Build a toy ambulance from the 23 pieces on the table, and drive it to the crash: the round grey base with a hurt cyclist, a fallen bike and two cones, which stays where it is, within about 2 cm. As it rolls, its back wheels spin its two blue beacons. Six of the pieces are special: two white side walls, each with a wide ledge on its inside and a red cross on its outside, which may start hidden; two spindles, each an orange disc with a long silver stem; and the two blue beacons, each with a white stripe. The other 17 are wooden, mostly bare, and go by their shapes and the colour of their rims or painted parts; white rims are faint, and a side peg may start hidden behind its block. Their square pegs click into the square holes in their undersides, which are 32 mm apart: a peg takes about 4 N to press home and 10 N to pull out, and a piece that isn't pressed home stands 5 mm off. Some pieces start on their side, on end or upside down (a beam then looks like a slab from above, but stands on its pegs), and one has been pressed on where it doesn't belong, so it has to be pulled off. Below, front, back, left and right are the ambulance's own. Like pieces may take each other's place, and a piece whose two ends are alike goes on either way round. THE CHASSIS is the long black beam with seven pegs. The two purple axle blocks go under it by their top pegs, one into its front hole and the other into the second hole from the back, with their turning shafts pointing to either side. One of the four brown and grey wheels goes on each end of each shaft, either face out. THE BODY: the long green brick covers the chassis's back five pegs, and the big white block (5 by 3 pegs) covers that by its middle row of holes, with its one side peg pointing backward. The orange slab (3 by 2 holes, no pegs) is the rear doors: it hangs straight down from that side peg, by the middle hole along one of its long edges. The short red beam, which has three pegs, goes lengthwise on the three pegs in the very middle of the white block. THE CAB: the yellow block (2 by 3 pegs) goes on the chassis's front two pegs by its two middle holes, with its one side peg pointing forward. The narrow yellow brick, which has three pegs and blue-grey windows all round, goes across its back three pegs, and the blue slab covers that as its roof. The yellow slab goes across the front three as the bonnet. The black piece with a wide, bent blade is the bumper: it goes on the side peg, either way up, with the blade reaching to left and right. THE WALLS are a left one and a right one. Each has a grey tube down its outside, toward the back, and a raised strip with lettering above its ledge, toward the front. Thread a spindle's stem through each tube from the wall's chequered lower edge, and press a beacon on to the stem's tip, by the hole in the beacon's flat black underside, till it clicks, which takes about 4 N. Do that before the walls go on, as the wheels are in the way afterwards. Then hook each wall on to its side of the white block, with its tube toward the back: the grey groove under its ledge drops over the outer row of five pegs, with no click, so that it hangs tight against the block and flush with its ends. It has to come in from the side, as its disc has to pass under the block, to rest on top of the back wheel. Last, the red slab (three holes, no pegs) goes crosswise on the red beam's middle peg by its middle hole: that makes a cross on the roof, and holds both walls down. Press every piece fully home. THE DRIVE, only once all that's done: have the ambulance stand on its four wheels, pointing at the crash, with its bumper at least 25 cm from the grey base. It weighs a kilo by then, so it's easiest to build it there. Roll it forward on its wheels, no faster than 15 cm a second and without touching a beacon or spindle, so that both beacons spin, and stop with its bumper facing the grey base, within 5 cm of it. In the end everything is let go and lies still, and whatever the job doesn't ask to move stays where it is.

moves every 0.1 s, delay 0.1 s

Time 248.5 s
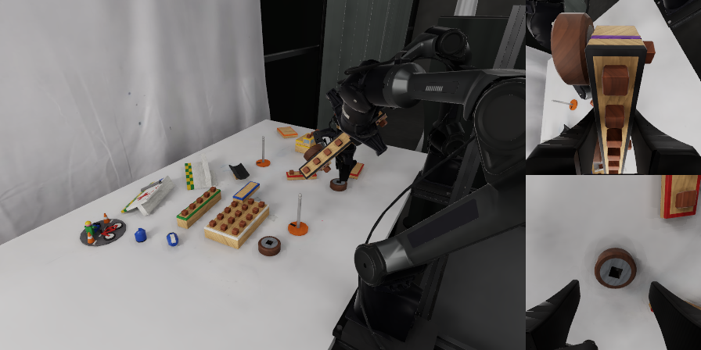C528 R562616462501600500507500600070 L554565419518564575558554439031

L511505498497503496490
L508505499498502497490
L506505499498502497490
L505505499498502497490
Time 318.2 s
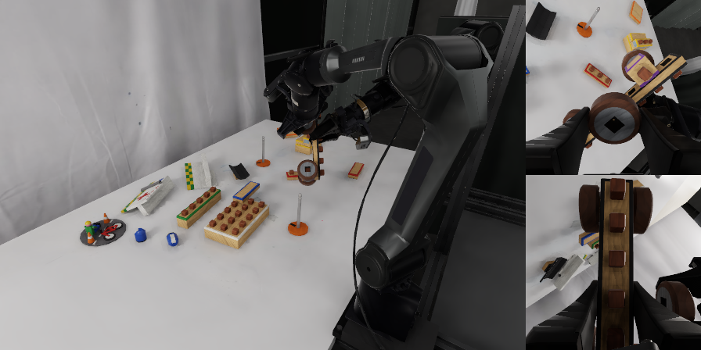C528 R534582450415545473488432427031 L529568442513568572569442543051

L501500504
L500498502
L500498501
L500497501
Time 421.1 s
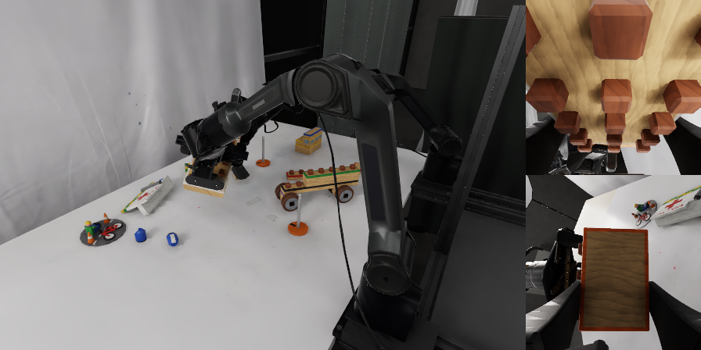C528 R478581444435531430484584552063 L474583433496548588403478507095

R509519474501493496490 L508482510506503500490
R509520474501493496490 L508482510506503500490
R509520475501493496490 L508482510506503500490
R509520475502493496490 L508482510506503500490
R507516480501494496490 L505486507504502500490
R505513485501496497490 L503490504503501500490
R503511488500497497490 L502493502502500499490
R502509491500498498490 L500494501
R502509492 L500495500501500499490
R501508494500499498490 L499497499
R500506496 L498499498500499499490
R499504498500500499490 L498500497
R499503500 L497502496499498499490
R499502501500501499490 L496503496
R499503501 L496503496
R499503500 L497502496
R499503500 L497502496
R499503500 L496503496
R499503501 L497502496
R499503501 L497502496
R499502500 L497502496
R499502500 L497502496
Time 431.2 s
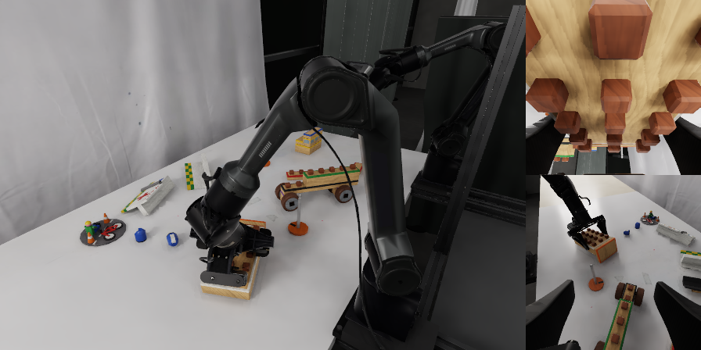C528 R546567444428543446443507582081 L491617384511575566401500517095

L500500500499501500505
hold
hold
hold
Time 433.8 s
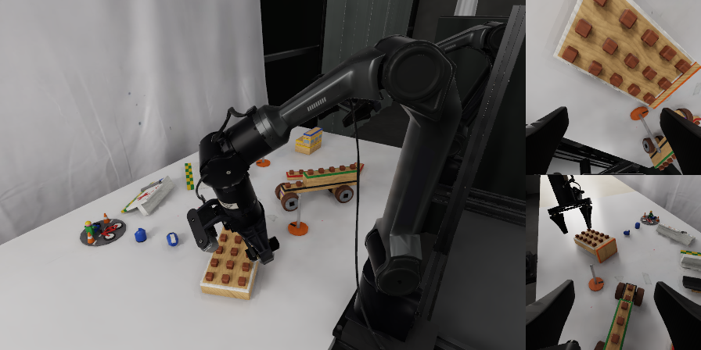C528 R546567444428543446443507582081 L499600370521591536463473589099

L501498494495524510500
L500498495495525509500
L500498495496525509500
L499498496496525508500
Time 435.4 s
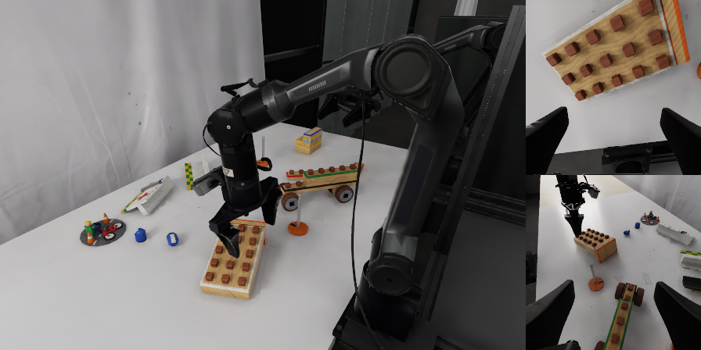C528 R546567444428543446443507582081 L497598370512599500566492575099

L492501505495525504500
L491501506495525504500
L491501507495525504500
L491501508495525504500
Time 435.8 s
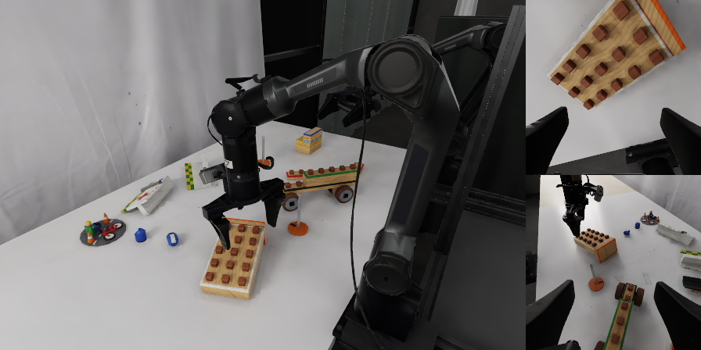C528 R546567444428543446443507582081 L496598373507599492583498555099

L490501509495525504500
L490501510495525504500
L489501511495525504500
L490501513495525504500
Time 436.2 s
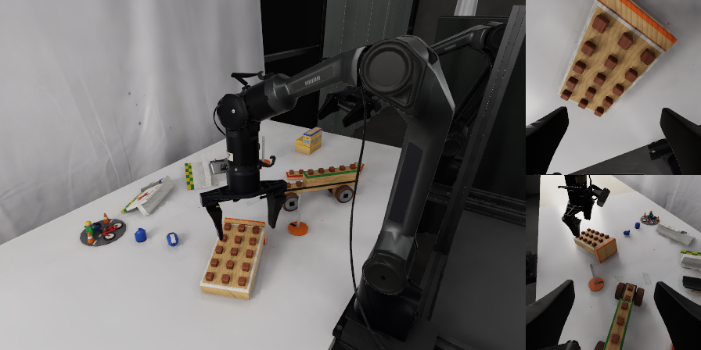C528 R546567444428543446443507582081 L494598376501599485595503532099

L490502514495525504500
L490502516495525504500
L490502518495525504500
L490504521495525503500
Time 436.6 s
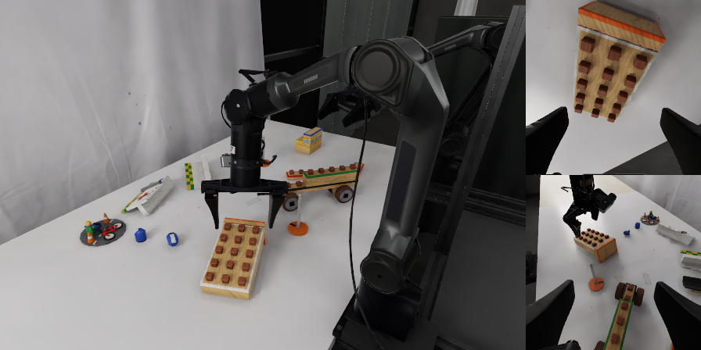C528 R546567444428543446443507582081 L493598380494598480600507506099

L491505522495524503500
L492505516496518502500
L494509509496510500500
L495512503495505498500
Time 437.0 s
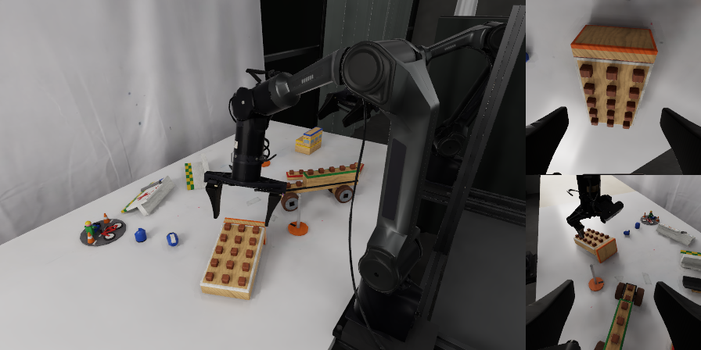C528 R546567444428543446443507582081 L492599385489597477599508487099

L496514501495502497500
L496513500495502497500
L497511500496501497500
L498510499496501497500
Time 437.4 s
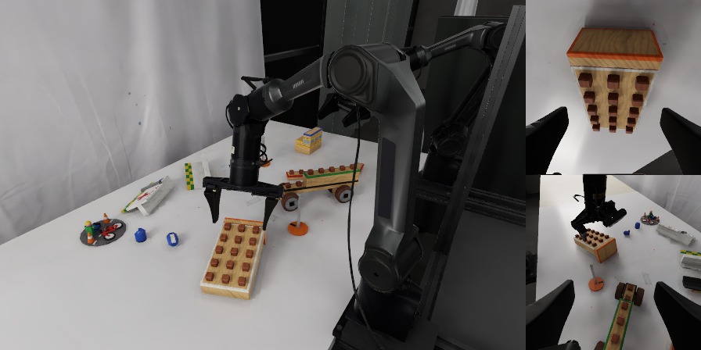C528 R546567444428543446443507582081 L491603386492596473599504485099

L499510498495501497500
L499510498495501497500
L499507498496501498500
L499504499
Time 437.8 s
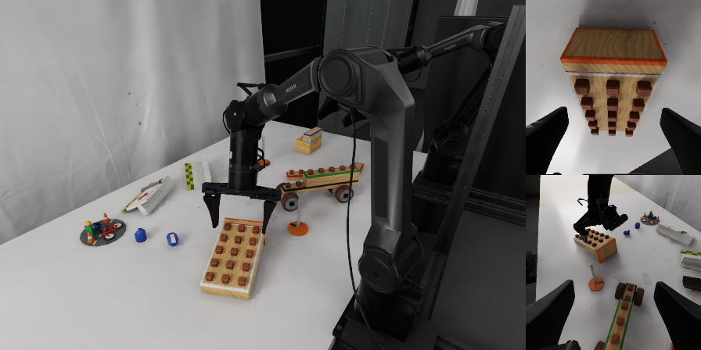C528 R546567444428543446443507582081 L491606386495595469599501484099

L499502499
L499501499
L499501498
L499501499
L499502499
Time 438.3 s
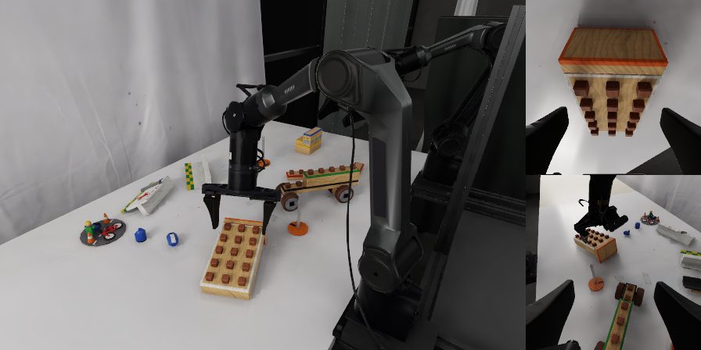C528 R546567444428543446443507582081 L491606386495595468599500484099

hold
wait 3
L498502499
L496504498
L495506497
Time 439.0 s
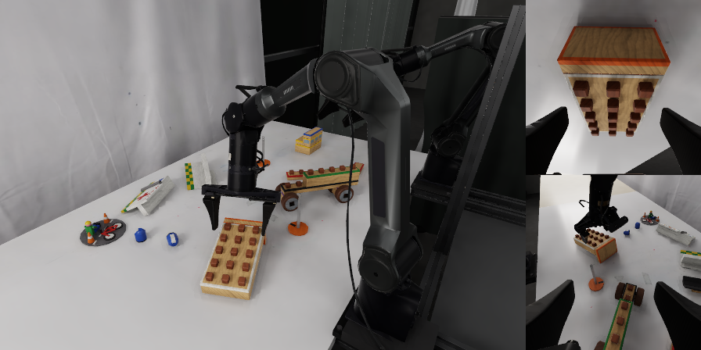C528 R546567444428543446443507582081 L491606386495594467599500484099

L496505499
L496504499
L497502499
L497502499
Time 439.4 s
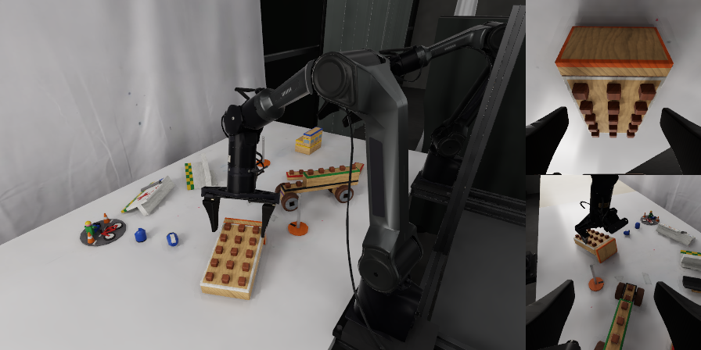C528 R546567444428543446443507582081 L490607386495594467599499483099

L497502499
L497502499
L498502499
hold
hold
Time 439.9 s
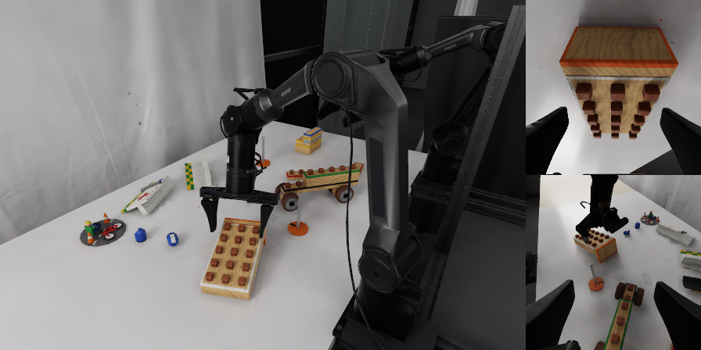C528 R546567444428543446443507582081 L490608386494595468599500483099

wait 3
L502501501
L503502502501501499500
L503502502
L502501502
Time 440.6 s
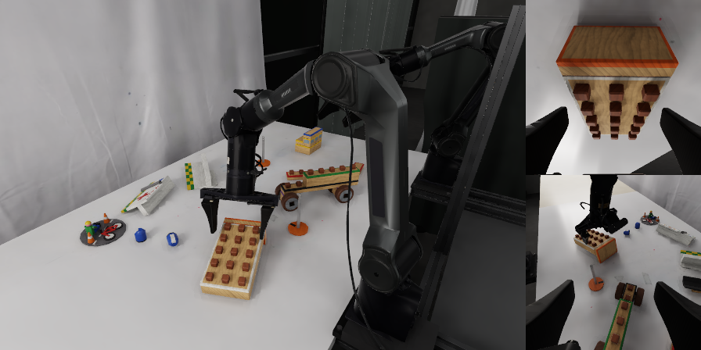C528 R546567444428543446443507582081 L490608385495595468599500483099

L502501502
L502500502
L502500502
L502500502
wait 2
L500507499
L498512498500499501500
L498515498
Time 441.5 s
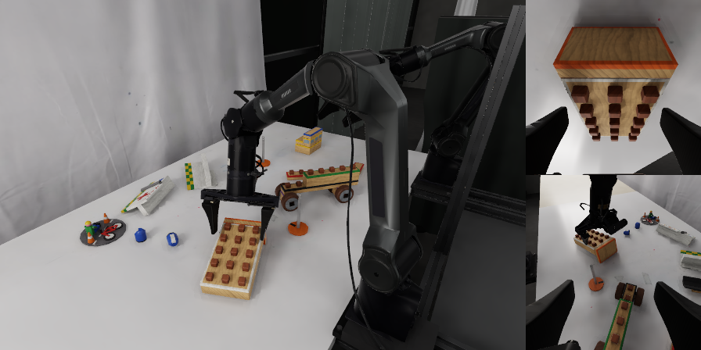C528 R546567444428543446443507582081 L490610385495595468598500482099

L497514497
L497512497
L497510497
L497510496
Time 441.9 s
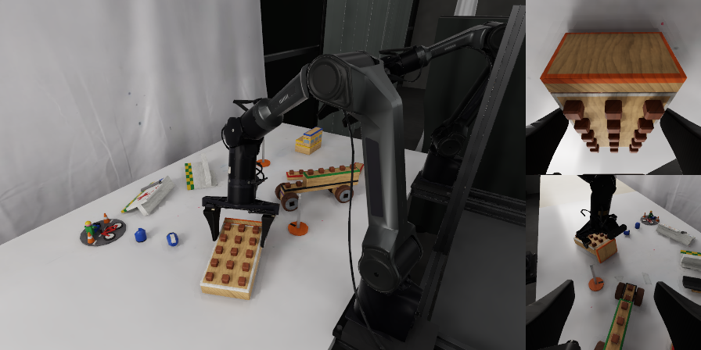C528 R546567444428543446443507582081 L490614385495595469598499482099

L497509496
L496509496
L496506496
L497504497
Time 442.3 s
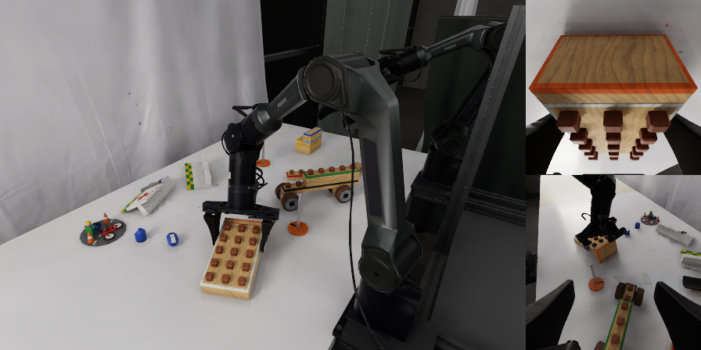C528 R546567444428543446443507582081 L490616385495595469598499482099

L497502497
L497501497
L497500497
L497500497
L498500497
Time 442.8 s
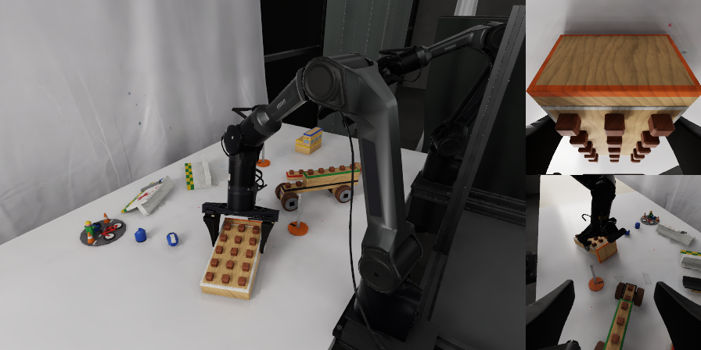C528 R546567444428543446443507582081 L490617385495595469598500482099

L499500498
hold
hold
hold
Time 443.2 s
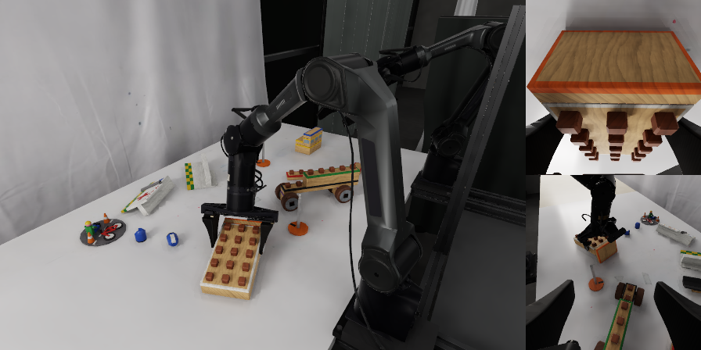C528 R546567444428543446443507582081 L490617384494595469598500483099

L500500500500499500460
L500500500500499500460
L500500500500500500460
L500500500500500500460
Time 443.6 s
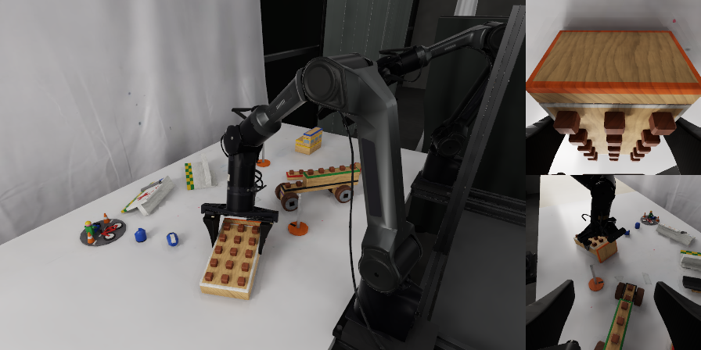C528 R546567444428543446443507582081 L490617384494595468599500483095

L500500500500500500460
hold
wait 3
R496504502498502493519 L500485500
R492508503496505486519 L499471500
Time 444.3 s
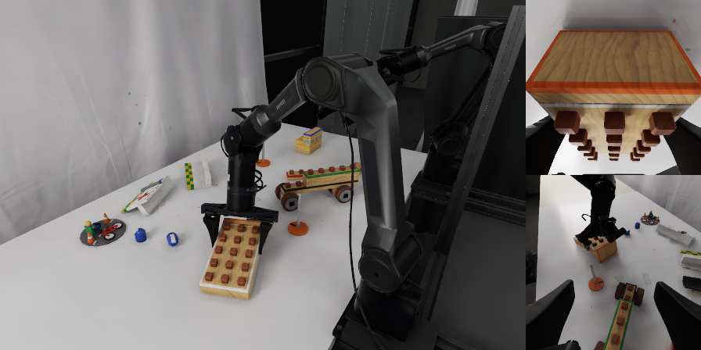C528 R546567444428543446443507582089 L490617384494595468599500483095

R488511506495508480510 L500462497503495502490
R485512508495509478500 L500457496506489503490
R484513512496512479500 L500467497510484504490
R483513514497513479500 L500477500512481504490
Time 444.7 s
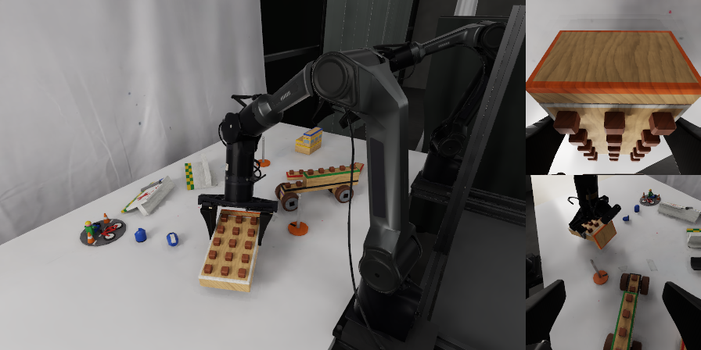C528 R542570445434555449454524585099 L489608382495596471600503492095

R482512516498515481500 L499484504514479505490
R481511517498517482500 L499488507514479505490
R480510519498518483500 L497489511515479506490
R479509521499520484500 L496489514516479506490
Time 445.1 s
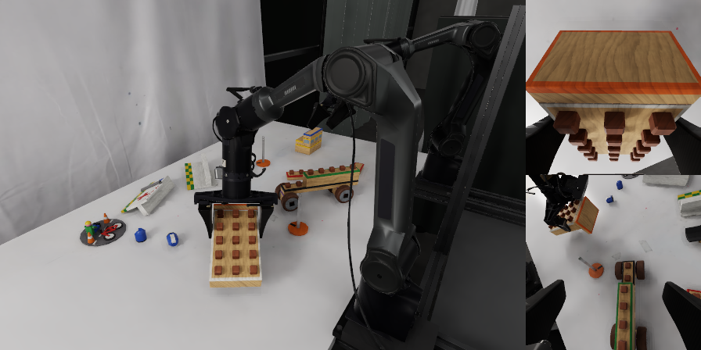C528 R538574449440567457475535590099 L489606382497598482599506516095

R478508522500521486500 L495488515516479506490
R478507523500521487500 L494487516516479506490
R477506524500522489500 L493487517516479506490
R476505525500523490500 L493486518517479506490
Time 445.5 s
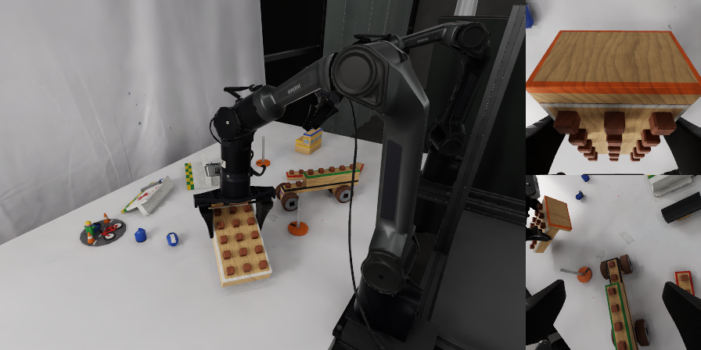C528 R532576455443576469502539592099 L488605385496600494592506539095

R476503526500523492500 L492485519517479506490
R475501526501524493500 L491485520517479506490
R475500526501524495500 L490484521517479505490
R475499526501524496500 L489483522517479505490
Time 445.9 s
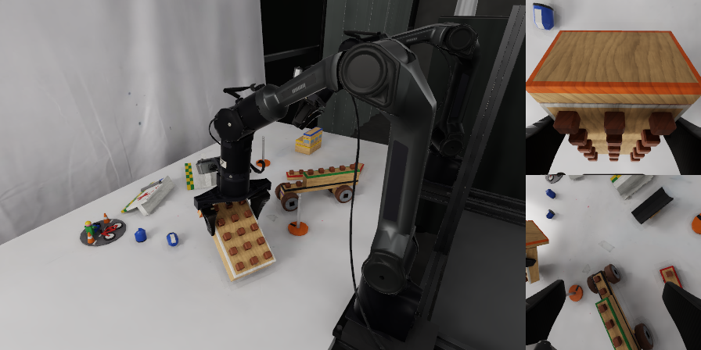C528 R524577463444581484529538588099 L486604389492599507580503560095

R476498527501525498500 L489481522518479505490
R476497526501525499500 L488480523518479505490
R475495526501525501500 L487479523518479505490
R475494526501524502500 L486479524518479505490
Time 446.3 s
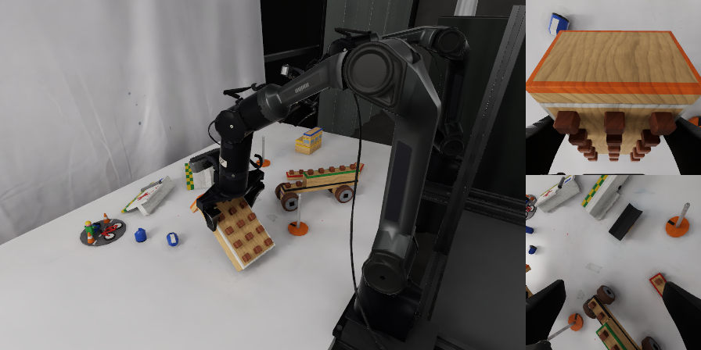C528 R517577470443582500552537577099 L484602394487597518564494576095

R475492526501524504500 L486478525519479505490
R475491525501524505500 L487477526519479504490
R475489525501524507500 L487475526519479504490
R476488524500524508500 L486474527520480504490
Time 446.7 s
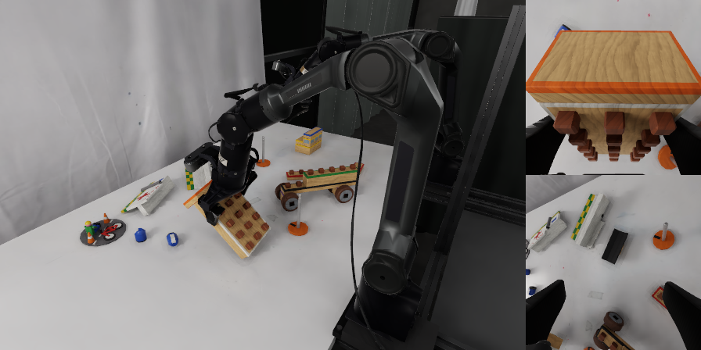C528 R509574477441579515569540561099 L481600399481594529545482588095

R476487523500523509500 L485473527520480504490
R475486523500522510500 L485472528520480503490
R472498524501517509500 L486472528520481503490
R470510525501513507500 L486471529520481503490
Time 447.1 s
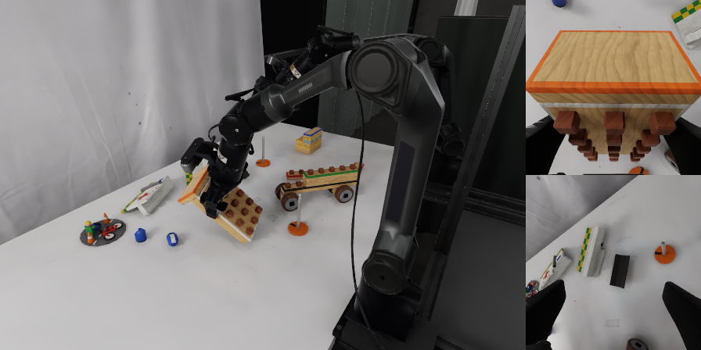C528 R502571483439575527576547545099 L478598404475589537526470592095

R477512519501507504500 L488474523516487503490
R485506514501504503500 L489474523516487503490
R492498510502502502500 L488473525517485502490
R495493508502501503500 L486471529520482502490
